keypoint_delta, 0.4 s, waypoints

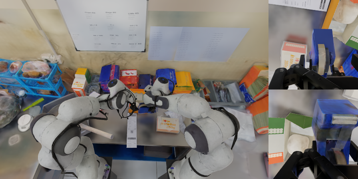R 114 1074 574, -19 98 -2, 13 0 -99, 61. L 14 1014 560, 43 90 5, -13 0 99, 88. Camera 1230, 0 82 57, 100 1 0

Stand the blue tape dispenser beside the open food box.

R501500500506500459495499539 L560555510502501497497501497
